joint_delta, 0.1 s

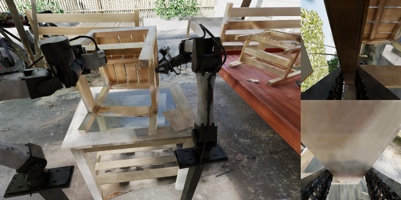R joints -8 120 103 -54 -65 -71, 466 -213 199, 25 88 -39, 96 -27 1, 65. L joints -59 60 50 12 -57 87, 277 122 377, 100 -4 2, 2 -9 -100, 22. Camera -345 -37 581, 79 -14 -59, -17 -99 0

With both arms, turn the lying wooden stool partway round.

R508371279744505657459 L629440506526725509478
